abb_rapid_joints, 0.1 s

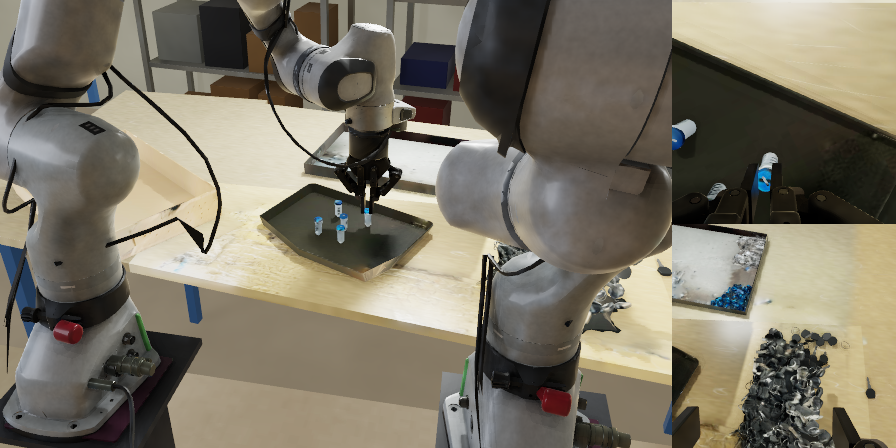R joints -3 -63 -7 -161 -3 127 -10, 355 -352 400, 49 -1 -87, 3 -100 3, 88. L joints -20 26 -14 -122 11 147 -42, 473 -24 50, 0 0 -100, 0 -100 0, 12. Camera -644 -195 684, 84 18 -51, 20 -98 0
T_ROB_R: MoveAbsJ [-3.3,-63.1,-6.6,-161.0,-2.9,127.0,-9.6], vmax, fine, tool0;
T_ROB_R: g_MoveTo 88.4;
T_ROB_L: MoveAbsJ [-19.8,26.3,-14.0,-121.8,10.9,146.5,-42.5], vmax, fine, tool0;
T_ROB_L: g_MoveTo 12.2;

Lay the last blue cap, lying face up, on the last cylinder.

T_ROB_L: MoveAbsJ [-20.0,26.6,-13.9,-121.3,11.2,146.7,-42.7], vmax, fine, tool0;
T_ROB_L: g_MoveTo 0.2;
